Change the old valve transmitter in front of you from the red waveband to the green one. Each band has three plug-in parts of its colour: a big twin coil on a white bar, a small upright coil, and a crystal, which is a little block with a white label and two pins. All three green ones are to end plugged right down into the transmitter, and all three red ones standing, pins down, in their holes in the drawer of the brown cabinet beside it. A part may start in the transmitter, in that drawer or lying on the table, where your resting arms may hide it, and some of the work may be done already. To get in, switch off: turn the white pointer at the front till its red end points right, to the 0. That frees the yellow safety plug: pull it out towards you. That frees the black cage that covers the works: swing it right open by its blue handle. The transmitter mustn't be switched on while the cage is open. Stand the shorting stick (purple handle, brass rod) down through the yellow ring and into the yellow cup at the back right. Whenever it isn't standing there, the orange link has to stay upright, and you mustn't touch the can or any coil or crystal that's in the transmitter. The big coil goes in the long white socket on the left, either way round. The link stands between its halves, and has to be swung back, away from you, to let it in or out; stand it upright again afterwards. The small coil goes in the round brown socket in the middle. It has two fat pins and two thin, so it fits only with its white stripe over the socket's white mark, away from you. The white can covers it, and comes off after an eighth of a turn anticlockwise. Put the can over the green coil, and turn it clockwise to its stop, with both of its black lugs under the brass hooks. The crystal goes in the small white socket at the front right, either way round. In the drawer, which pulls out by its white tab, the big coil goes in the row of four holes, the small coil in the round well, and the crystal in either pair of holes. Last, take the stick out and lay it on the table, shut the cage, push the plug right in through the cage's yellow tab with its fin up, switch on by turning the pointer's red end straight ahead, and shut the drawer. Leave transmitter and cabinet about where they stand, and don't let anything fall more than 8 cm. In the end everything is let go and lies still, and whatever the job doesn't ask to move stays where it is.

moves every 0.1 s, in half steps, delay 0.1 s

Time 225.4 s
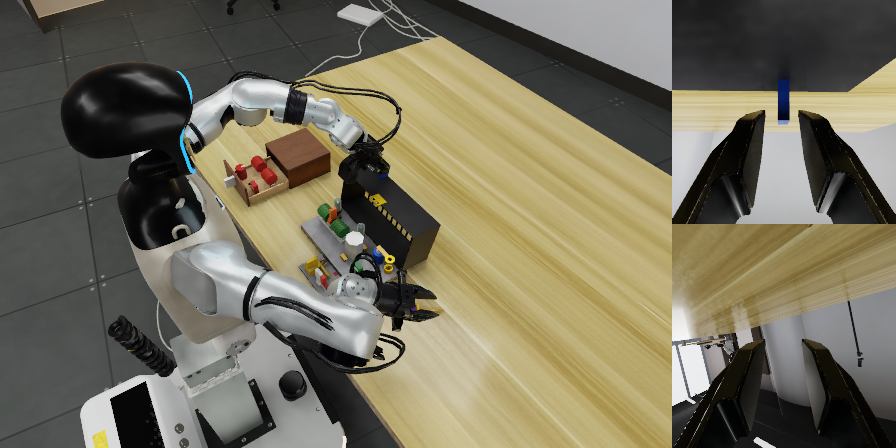C549 R546668346587548512497480598027e506617311 L528662429550581532444502583022e463612418

L509516511
L507514511
L507514511
L507514511
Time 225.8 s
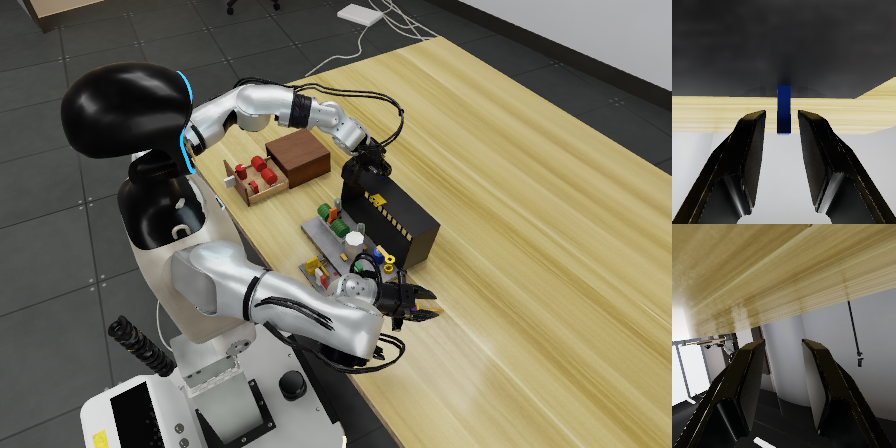C549 R546668346587548512497480598027e506617311 L530664430550581531444503583022e465614416

L505510510
L501504509504500501494
L500502506504500501494
L499502504504500501489
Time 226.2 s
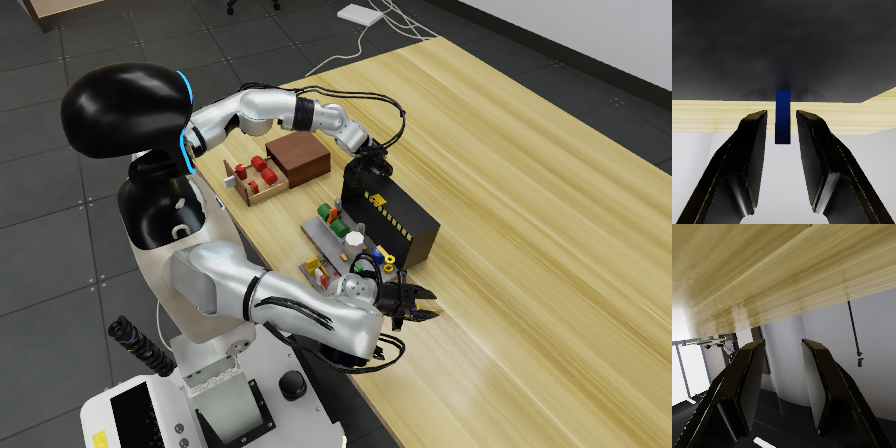C549 R546668346587548512497480598027e506617311 L531665431550581532444503583017e466615415

L499502504504500501490
L499500504504500501492
L499500504502500501495
L499500504502500501495
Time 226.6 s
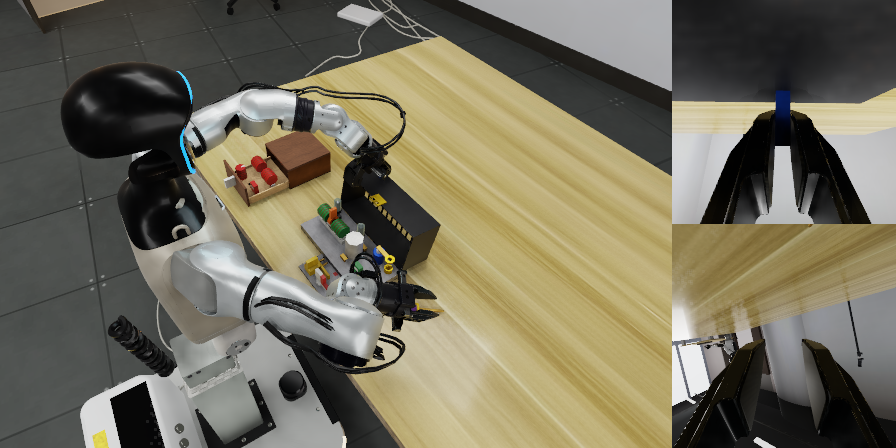C549 R546668346587548512497480598027e506617311 L531666431550581532444502583008e466615415

L501500503502502501495
L499500502502500501504
L499500504
hold
hold
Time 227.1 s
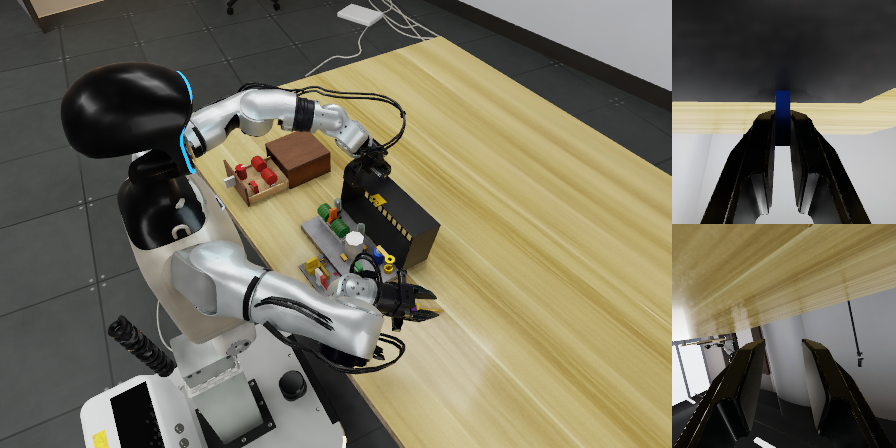C549 R546668346587548512497480598027e506617311 L531666431550581532444502583008e466615415

hold
L496496499
L489494494499500502500
L472482482496500505500
L457472472494502511500
L447470465494500513500
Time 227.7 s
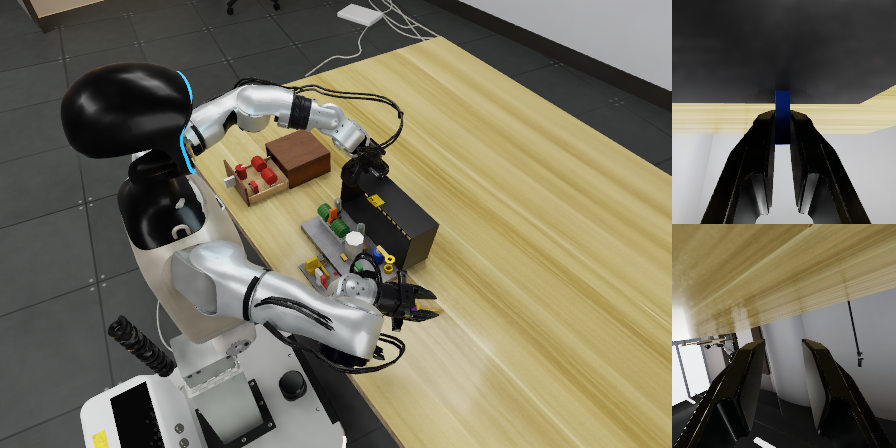C549 R546668346587548512497480598027e506617311 L527663428549582531444502583008e463613418

L444472461494500513500
L442476461494500513500
L442480459492500512500
L442486459492500510500
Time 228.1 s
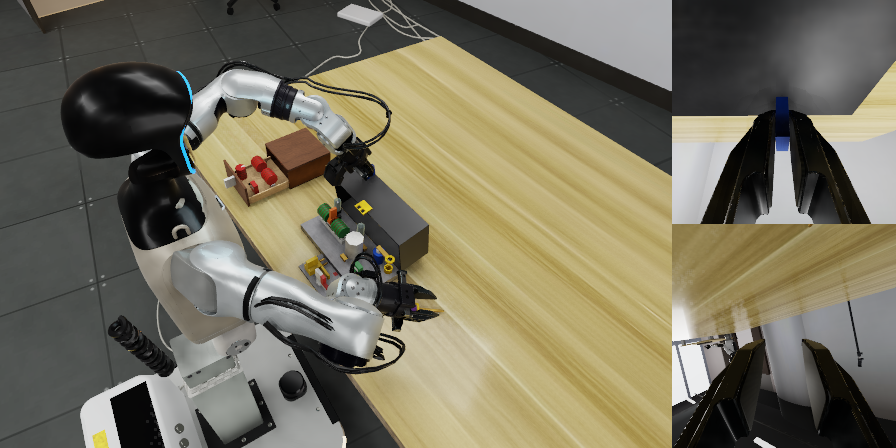C549 R546668346587548512497480598027e506617311 L518660422543586527445501583008e457609422

L440490458492500510500
L440496458492500510500
L440502458492500512500
L440510458492500512500
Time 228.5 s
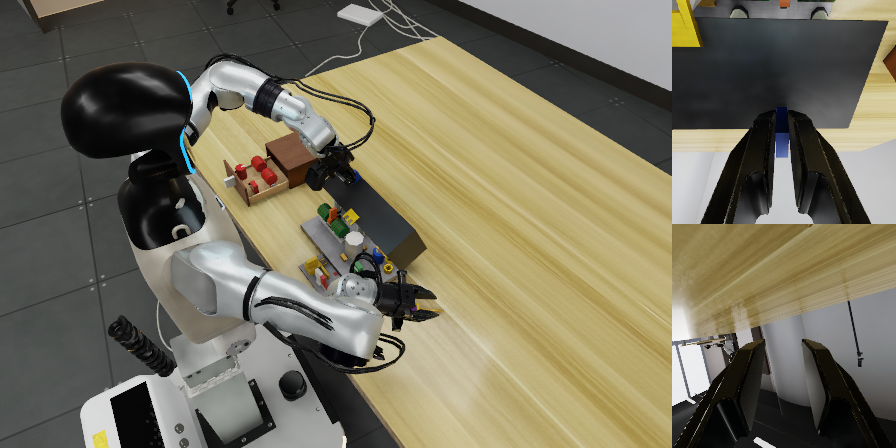C549 R546668346587548512497480598027e506617311 L508660416538590524444502583008e452607425

L440518458492500512500
L442526459492500512500
L442534459491500514500
L442542459490500516500
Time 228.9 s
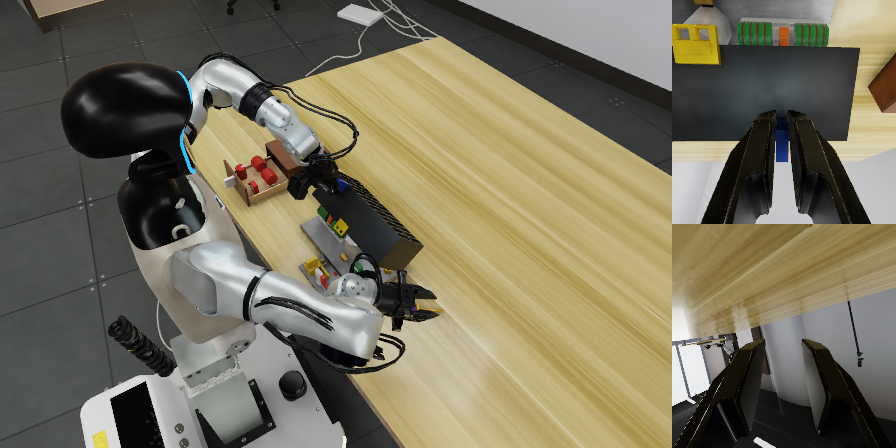C549 R546668346587548512497480598027e506617311 L500662410534592521443502582008e450608427

L442550459490500516500
L445558462490502516500e500540506
L450562466490502516500
L470542477494502511500
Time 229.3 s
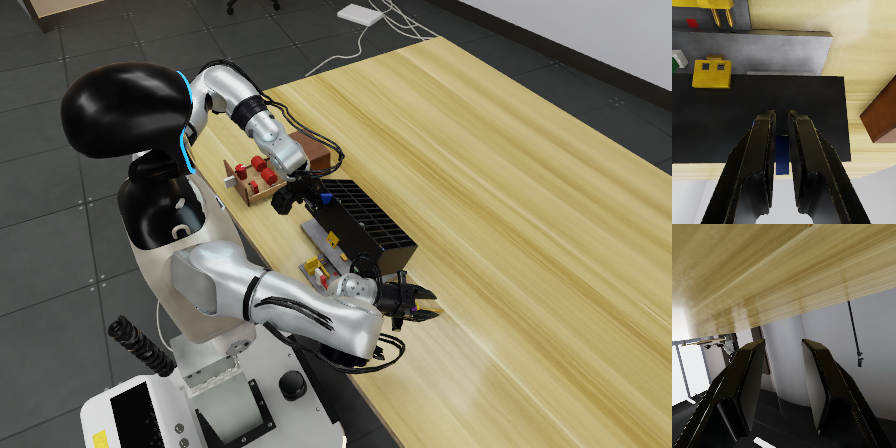C549 R546668346587548512497480598027e506617311 L490671404524596516444501583008e449612428

L484530486
L487528489497500503500
L485534488494502504500
L487532489494502504500
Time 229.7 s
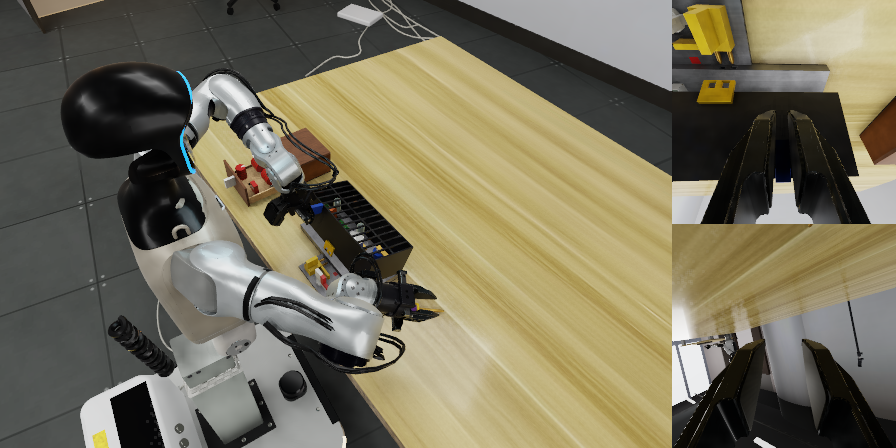C549 R546668346587548512497480598027e506617311 L487676402521597514443501582008e449616428

L494522494
L496520494
L497520497500498500500
L497522497499498502500
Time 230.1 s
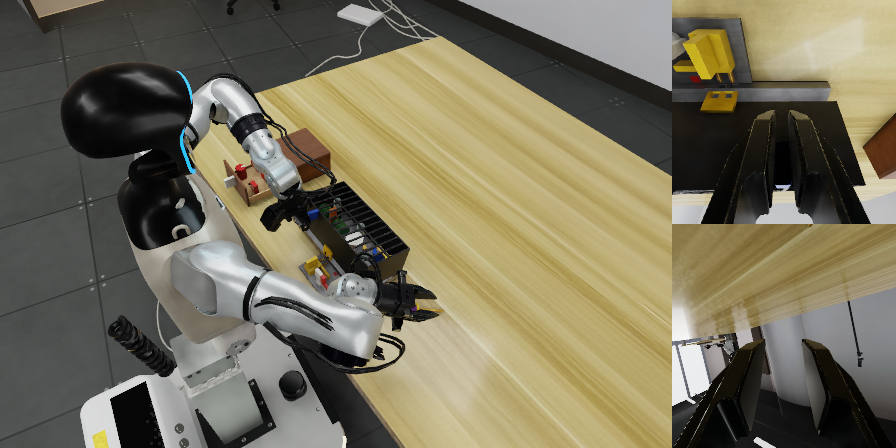C549 R546668346587548512497480598027e506617311 L485679400519597512444501583008e450618428

L501514498
L503514499
L501516498498500499500
L501518498
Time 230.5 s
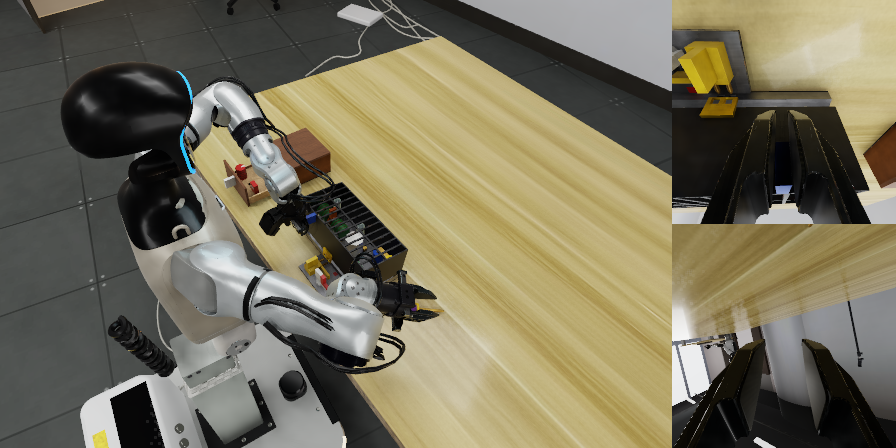C549 R546668346587548512497480598027e506617311 L484682400517598511444500583008e450620428

L503516499
L504510499
L506506502
L506502502
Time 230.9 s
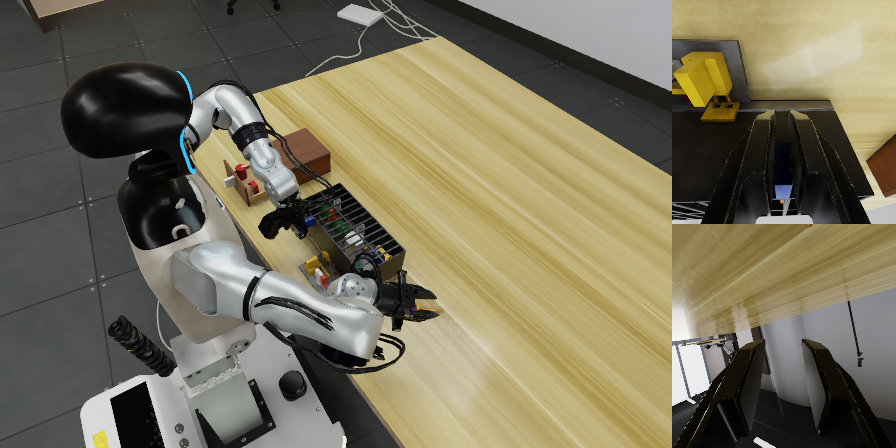C549 R546668346587548512497480598027e506617311 L483684399516598511444500583008e450621428

L506502502
L508500503
L508500503
L508500503
L506500502
L506500502
L508500503
L508500503
L508500503
L508500503
L504500501
L502500501
L502500501501500498517
L502500501501500498517
L501500498498500499512
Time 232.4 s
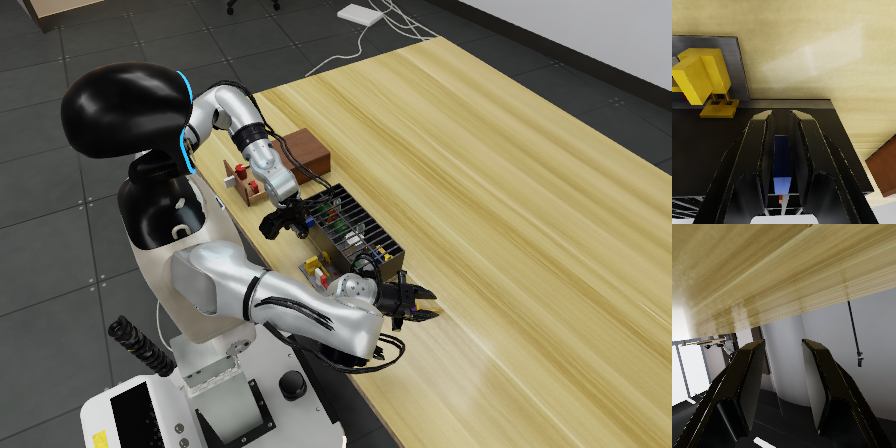C549 R546668346587548512497480598027e506617311 L484684400517598511443501582022e450621428

L499500496
L499500496
L499500496
L499500496
L496486492
L494472492
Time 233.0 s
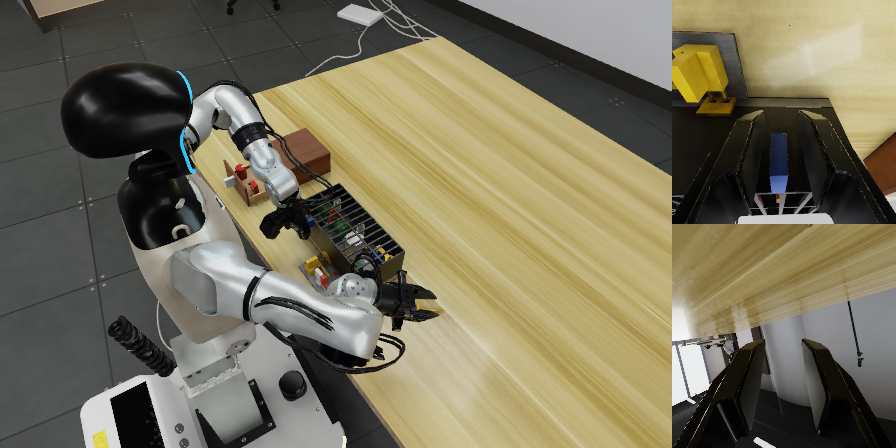C549 R546668346587548512497480598027e506617311 L484683400518598512442501582024e450620428

L490444486
L483426481
L481428481
L481440481
